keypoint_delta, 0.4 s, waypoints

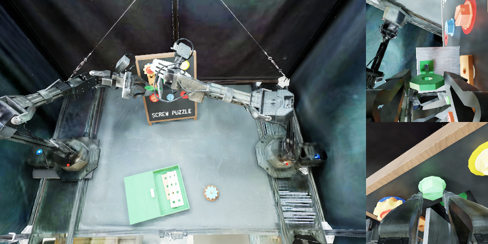R -67 676 580, -21 59 78, 86 49 -13, 23. L -135 719 506, 95 31 1, -14 38 92, 40. Camera 962, 0 90 44, 100 0 0

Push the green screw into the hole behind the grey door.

R508479473519505500479484507 L500498504506480466495509539
